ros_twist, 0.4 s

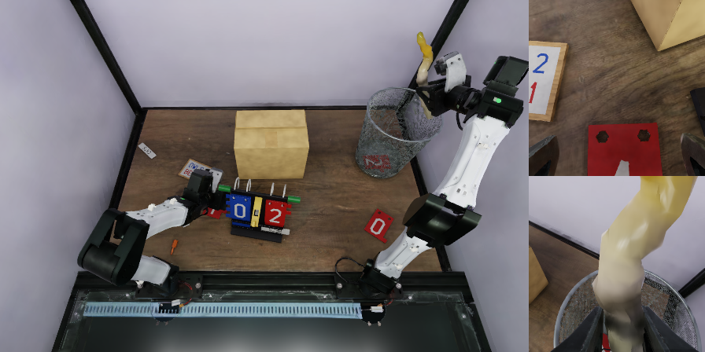R 427 -416 414, 83 32 -45, 43 -89 15, 25. L 315 183 48, 62 -22 -75, -33 -94 0, 81. Camera -172 3 959, 52 1 -86, 0 -100 -1

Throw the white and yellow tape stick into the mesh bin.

right_twist: {linear: {x: 0.044, y: -0.018, z: -0.095}, angular: {x: 0.20, y: -0.04, z: -0.06}}
right_gripper: {position: 0.000}
left_twist: {linear: {x: 0.000, y: 0.000, z: 0.000}, angular: {x: 0.00, y: 0.00, z: 0.00}}
left_gripper: {position: 0.082}
